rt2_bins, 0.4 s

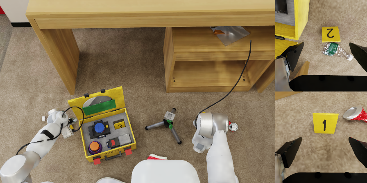R 554 -356 84, 63 -30 -72, -43 -90 0, 89. L 507 495 157, 27 14 -95, -47 88 -1, 90. Camera -8 50 1581, 47 1 -88, 0 -100 -1

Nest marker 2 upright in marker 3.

0 128 128 128 128 128 128 22 140 144 120 127 127 133 21
